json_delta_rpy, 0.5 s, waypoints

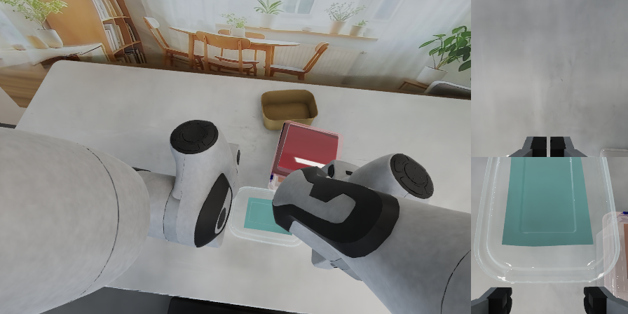R 362 -139 135, 4 24 -97, 100 -2 4, 55. L 367 52 131, 1 -15 -99, 100 -3 2, 3. Camera 137 2 768, 49 7 -87, 16 -99 1

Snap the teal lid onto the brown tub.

{"right": {"position": {"x": 39.8, "y": 6.8, "z": 50.2}, "rotation": {"roll": -0.2, "pitch": 2.1, "yaw": 1.3}}, "left": {"position": {"x": 35.6, "y": -15.3, "z": 55.4}, "rotation": {"roll": 0.5, "pitch": 0.9, "yaw": 1.7}, "grip": 0.05}}
